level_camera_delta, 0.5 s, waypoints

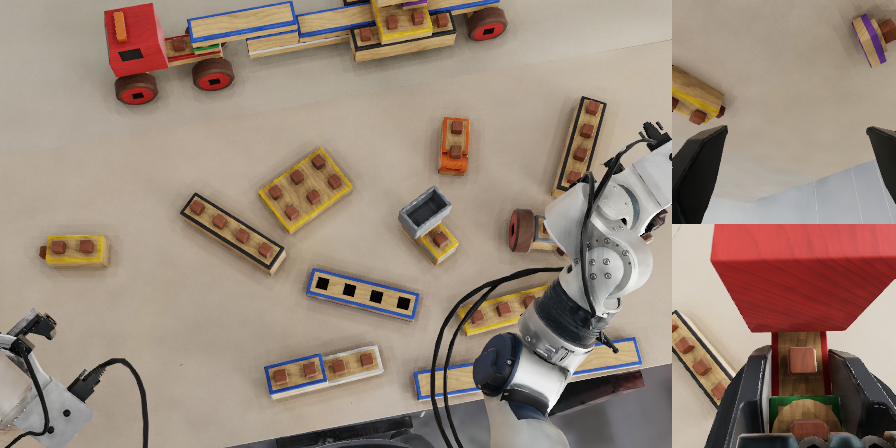R 328 803 294, 60 71 35, 48 2 -87, 31. L -326 817 132, -27 92 29, -68 3 -73, 80. Camera 929, 0 95 32, 100 0 0

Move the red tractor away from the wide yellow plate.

R547524455497523498469 L499500500500500500500
